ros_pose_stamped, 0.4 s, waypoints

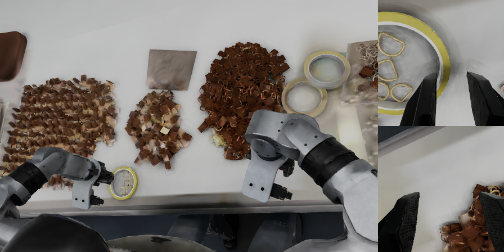R 203 -145 87, -21 5 -98, 26 97 -1, 49. L 150 311 20, -8 15 -98, 7 99 15, 24. Camera 133 -208 705, 23 38 -90, 11 -93 -36
right_pose: {position: {x: 0.2034, y: -0.1448, z: 0.0867}, orientation: {x: -0.129, y: -0.986, z: -0.010, w: 0.110}}
right_gripper: {position: 0.0492}
left_pose: {position: {x: 0.1503, y: 0.3113, z: 0.0201}, orientation: {x: -0.034, y: -0.996, z: -0.075, w: 0.043}}
left_gripper: {position: 0.0243}

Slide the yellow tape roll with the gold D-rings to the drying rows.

right_pose: {position: {x: 0.2036, y: -0.1450, z: 0.0867}, orientation: {x: -0.128, y: -0.986, z: -0.010, w: 0.110}}
right_gripper: {position: 0.0502}
left_pose: {position: {x: 0.1475, y: 0.3387, z: 0.0182}, orientation: {x: -0.043, y: -0.994, z: -0.089, w: 0.046}}
left_gripper: {position: 0.0233}
